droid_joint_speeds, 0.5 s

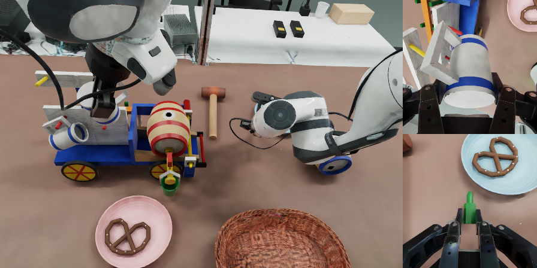R joints 75 35 -35 -120 -49 159 115, 510 -147 54, 56 -19 -81, -34 -94 -1, 20. L joints -34 -30 -16 -136 17 100 30, 301 315 376, 23 37 -90, -95 -11 -29, 56. Camera -107 182 745, 65 -14 -75, -9 -99 10

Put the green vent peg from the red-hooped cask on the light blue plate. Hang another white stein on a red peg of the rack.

[0.01, 0.12, -0.01, 0.04, 0.00, 0.06, 0.08, 1.00, -0.02, -0.02, 0.03, -0.28, 0.07, 0.24, 0.12, 0.82]
